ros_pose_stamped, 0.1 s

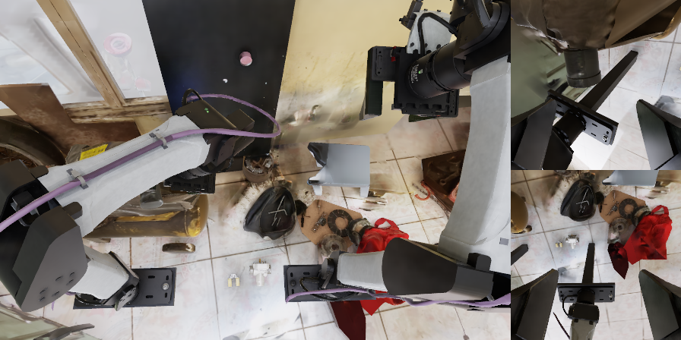R 271 -278 769, 42 0 -91, -2 -100 -1, 87. L 197 129 588, 21 50 -84, 8 -86 -50, 87. Camera -7 -7 1179, 38 -7 -92, -2 -100 7
right_pose: {position: {x: 0.2714, y: -0.2782, z: 0.7690}, orientation: {x: -0.976, y: 0.011, z: -0.217, w: 0.003}}
right_gripper: {position: 0.0870}
left_pose: {position: {x: 0.1975, y: 0.1288, z: 0.5879}, orientation: {x: -0.959, y: -0.011, z: -0.111, w: 0.261}}
left_gripper: {position: 0.0870}

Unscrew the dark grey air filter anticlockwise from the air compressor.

left_pose: {position: {x: 0.1891, y: 0.1380, z: 0.5892}, orientation: {x: -0.946, y: -0.028, z: -0.108, w: 0.303}}
